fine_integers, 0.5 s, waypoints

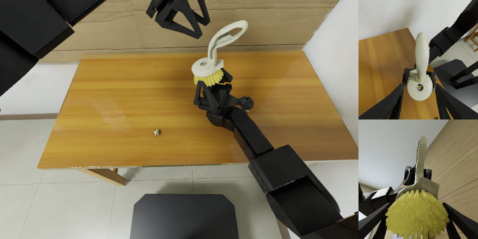R 519 -47 281, 14 36 92, 86 -51 7, 73. L 536 -14 394, -32 -74 -59, -92 40 0, 46. Base. Camera 217 25 578, 49 1 -87, 1 -100 0
51853,-4703,28063,-3743,-3064,-20895,7285,53648,-1432,39422,12527,-19017,6366,4567,0,0,0

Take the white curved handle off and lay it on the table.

51860,-4685,28056,-3753,-3070,-20892,3226,52487,-3853,37687,12562,-18966,6455,4577,-18,-16,4
